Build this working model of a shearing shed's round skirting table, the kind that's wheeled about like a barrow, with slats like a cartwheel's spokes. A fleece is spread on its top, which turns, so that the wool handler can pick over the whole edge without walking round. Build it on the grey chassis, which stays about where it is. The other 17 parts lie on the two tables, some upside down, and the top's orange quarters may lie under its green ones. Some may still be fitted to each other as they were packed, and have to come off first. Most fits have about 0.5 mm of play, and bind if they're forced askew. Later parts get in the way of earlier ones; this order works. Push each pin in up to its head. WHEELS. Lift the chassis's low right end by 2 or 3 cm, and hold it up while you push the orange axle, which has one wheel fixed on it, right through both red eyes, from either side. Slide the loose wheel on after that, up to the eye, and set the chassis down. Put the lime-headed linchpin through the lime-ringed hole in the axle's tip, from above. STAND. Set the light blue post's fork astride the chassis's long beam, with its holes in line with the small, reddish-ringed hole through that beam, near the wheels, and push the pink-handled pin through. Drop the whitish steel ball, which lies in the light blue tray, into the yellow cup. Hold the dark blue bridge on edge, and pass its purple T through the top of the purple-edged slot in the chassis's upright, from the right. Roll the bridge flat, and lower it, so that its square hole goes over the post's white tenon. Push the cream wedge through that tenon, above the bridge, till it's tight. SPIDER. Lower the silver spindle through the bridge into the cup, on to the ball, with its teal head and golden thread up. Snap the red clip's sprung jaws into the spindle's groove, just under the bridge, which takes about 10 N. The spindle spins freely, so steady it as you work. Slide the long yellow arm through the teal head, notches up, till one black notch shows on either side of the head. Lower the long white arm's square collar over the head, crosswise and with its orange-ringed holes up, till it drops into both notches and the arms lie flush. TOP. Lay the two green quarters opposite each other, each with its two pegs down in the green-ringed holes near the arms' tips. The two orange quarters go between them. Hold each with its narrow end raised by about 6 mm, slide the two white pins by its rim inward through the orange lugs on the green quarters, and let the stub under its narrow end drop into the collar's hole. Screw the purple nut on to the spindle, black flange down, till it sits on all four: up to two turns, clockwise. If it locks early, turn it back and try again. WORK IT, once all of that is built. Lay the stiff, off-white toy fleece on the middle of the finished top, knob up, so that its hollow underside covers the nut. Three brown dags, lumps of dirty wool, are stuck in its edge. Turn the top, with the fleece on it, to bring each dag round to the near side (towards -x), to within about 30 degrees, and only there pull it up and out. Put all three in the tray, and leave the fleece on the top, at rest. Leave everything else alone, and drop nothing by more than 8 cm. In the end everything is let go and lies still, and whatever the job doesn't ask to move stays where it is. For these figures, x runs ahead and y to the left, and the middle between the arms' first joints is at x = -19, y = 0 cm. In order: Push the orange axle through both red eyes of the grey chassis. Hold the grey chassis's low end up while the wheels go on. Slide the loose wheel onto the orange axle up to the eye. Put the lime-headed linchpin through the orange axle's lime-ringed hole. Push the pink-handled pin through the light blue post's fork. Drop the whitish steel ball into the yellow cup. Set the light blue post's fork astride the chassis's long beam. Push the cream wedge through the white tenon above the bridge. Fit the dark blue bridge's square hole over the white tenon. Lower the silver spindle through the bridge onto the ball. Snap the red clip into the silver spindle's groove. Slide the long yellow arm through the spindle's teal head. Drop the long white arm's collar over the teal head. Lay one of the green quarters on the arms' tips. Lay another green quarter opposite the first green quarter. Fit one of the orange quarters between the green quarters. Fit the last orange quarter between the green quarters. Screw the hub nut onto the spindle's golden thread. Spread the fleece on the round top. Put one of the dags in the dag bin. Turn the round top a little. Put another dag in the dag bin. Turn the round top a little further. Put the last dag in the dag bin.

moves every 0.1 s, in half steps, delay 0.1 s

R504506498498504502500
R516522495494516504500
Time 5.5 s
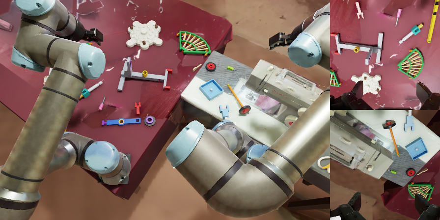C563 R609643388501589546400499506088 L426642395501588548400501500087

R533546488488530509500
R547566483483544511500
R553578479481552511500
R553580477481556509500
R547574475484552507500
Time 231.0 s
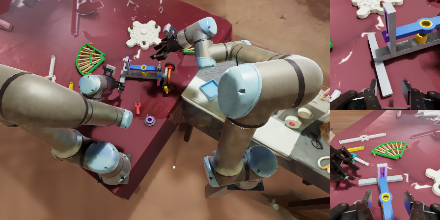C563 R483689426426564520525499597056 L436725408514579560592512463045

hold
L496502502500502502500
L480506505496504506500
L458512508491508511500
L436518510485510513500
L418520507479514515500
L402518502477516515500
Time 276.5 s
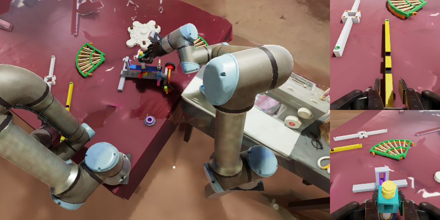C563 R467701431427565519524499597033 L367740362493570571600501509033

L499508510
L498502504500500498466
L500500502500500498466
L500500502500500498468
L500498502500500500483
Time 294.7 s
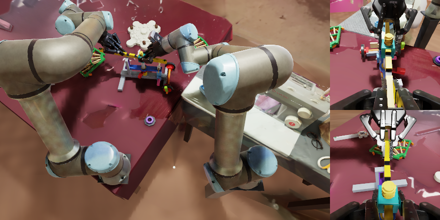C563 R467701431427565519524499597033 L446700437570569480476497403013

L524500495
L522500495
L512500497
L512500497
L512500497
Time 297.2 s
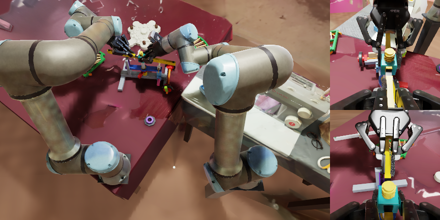C563 R467701431427565519524499597033 L456700434570569480476496403012

L506498500
L504498500
L504498500
hold
hold
hold
L504498500
L504498500
L506498500
L504498500
L504498500
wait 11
R500500500500500500514 L502498500500500500516
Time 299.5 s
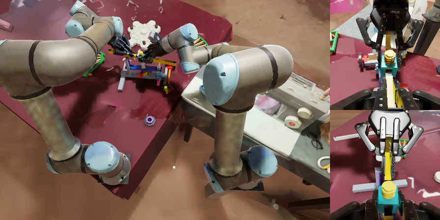C563 R467701431427565519524499597033 L457700434570569480476496403012

R500500500500500500512 L502498500500500500516
R500500500500500500512 L502498500500500500516
R500502502500500498506 L500502500500500500508
hold
hold
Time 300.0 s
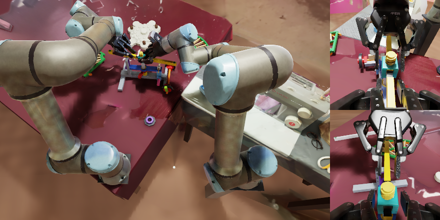C563 R467701430427565519524499597046 L458700434570569480476497403028

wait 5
R508498498 L494496500
R516498497 L490492503
R526498492 L484484505
R530498492 L482480507
R533498490 L478478507
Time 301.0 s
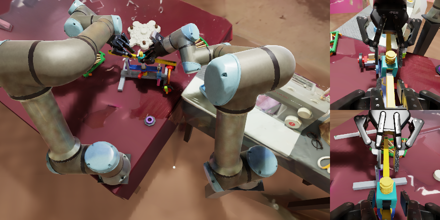C563 R470701430427566519524499597045 L456698434570569480476496403028

R530498492 L480480507
R528498492 L482482507
R530498492 L484484505
R533496490 L482484505
R533496490 L482484505
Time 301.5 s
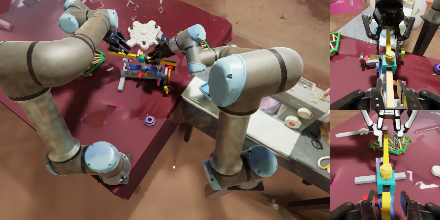C563 R476701428427566519524499597045 L452694435570569480476496403028

R531496490 L482482507
R526498492 L486486505
R528498492500500502494 L486486505
R530498492500500502494 L484486505
R533496490498500502495 L482482507
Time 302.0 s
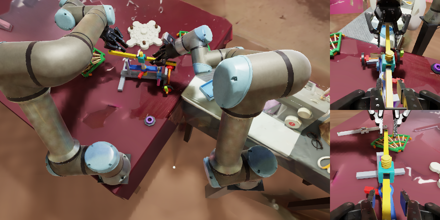C563 R483701427427565519524499597042 L449691436570569480476496403028

R531496490 L482482507
R531496490 L482480505
R533498490 L480480505
R533498490 L480482505
R533498490 L484486507500500500506
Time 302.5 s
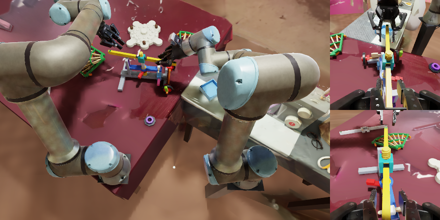C563 R490700425426565518524500597040 L445687437570569480476496403028

R532496492 L486486505500500500506
R530496492 L488488505500500500505
R528496492 L488488503
R525498490 L490490505
R524498493 L492492502
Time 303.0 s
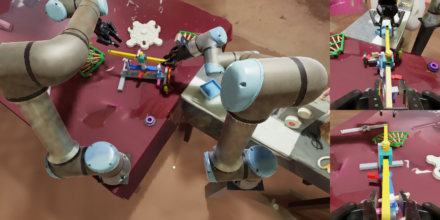C563 R497700423426565518524500597040 L442685438570569480476496403034

R520498493 L492492502
R518498495 L492492502
R516498493 L492492502
R516498495 L494494502
R512498495 L496496502
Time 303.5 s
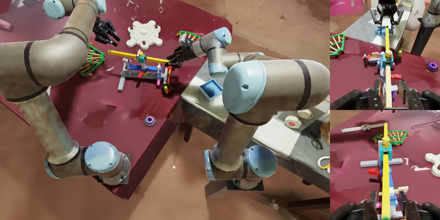C563 R501700422426565518524500597040 L441683438570569480476496403034

R512498495500502500494 L496496502
R510500495500502500494
R512498495500500500495
R510498497
R510498495
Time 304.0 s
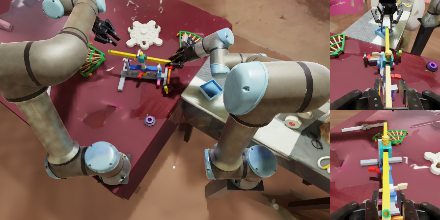C563 R503700422426565518524500597034 L440683439570569480476496403034

R508498498
R506500498
R506498498
R506500498
R506498496
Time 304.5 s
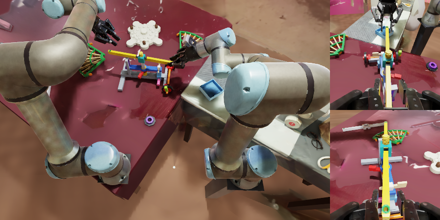C563 R505700421426565518524500597034 L440683439570569480476496403034

R506500496
R506498496
R506500498
R506498498
R506500498
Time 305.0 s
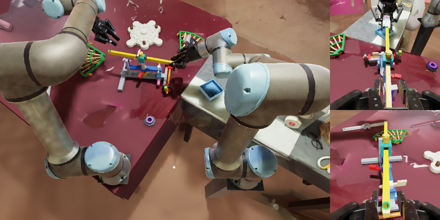C563 R506700421426565518524500597034 L440683439570569480476496403034

R506498496
R506500496
R504498498
hold
hold
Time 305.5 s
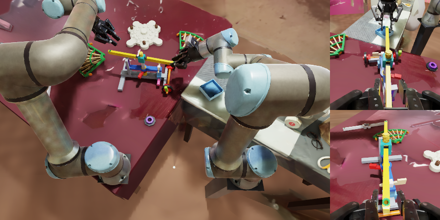C563 R507700421426565518524500597034 L440683439570569480476496403034

hold
L496502502500502500500
L482510505506506504500
L459524512512512507500
L433536516519518511500
L411548521523524513500
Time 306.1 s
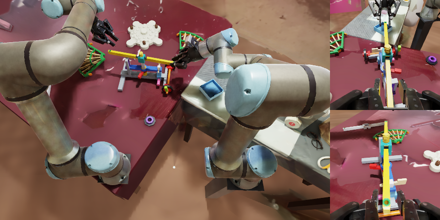C563 R507699421426565518524500597034 L434686440566572480470501405034

L391554524527530516500
L373562525529536518500
L355566525529542520500
L341568519527546522500
L331568516525548525500
